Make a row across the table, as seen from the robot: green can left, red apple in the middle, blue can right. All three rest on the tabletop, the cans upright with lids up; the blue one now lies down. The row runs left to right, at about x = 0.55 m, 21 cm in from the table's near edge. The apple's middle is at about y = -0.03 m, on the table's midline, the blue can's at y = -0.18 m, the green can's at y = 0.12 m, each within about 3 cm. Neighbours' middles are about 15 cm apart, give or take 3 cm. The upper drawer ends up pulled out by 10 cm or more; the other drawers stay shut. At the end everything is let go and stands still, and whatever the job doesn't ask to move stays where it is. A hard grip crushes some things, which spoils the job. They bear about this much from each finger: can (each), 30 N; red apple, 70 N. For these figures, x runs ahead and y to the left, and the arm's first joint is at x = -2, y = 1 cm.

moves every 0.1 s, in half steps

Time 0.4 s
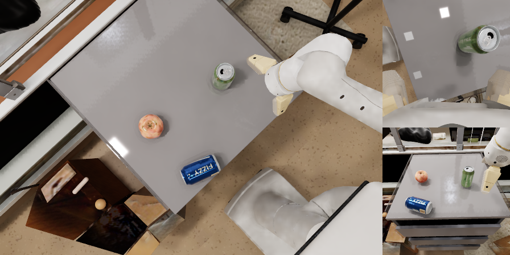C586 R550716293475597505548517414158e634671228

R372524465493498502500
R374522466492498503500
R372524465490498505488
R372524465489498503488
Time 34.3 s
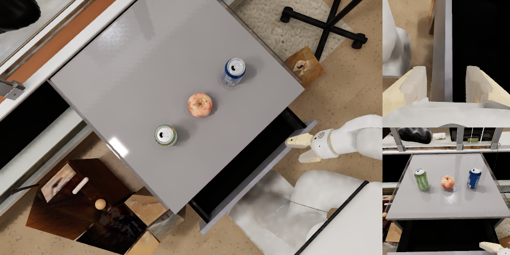C586 R595774247442580483565533432069e710745207

R507468504e498478487
R500488503e500488492
hold
R499496501
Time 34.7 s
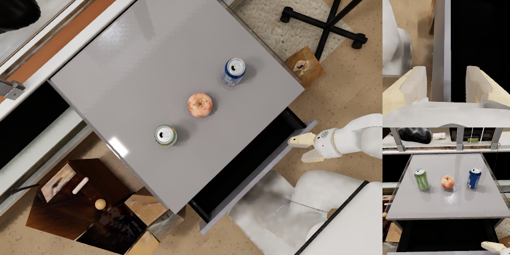C586 R596772247443580484565533432069e709743205

R499496501
R499496501
hold
hold
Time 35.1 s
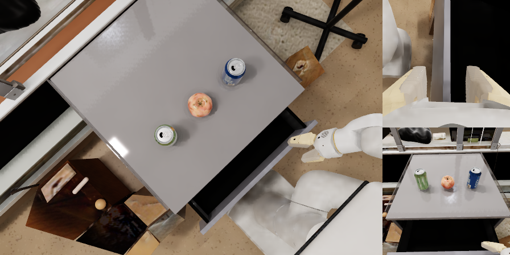C586 R596771247442580484565533432069e709743205

hold
hold
hold
hold
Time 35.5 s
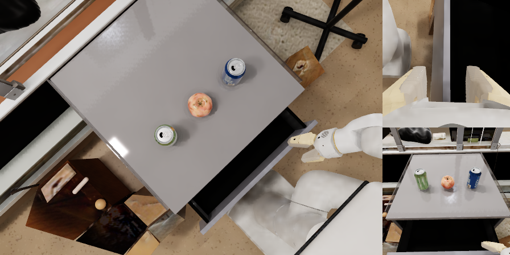C586 R596771247442580484565533432069e709743205

hold
hold
hold
hold
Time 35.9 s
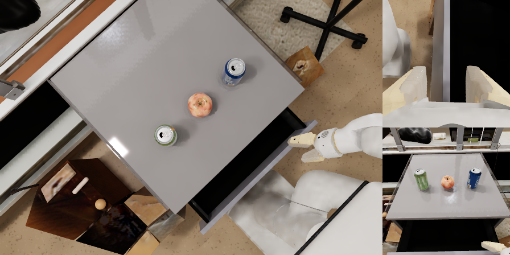C586 R596771247442580484565533432069e709743205

done
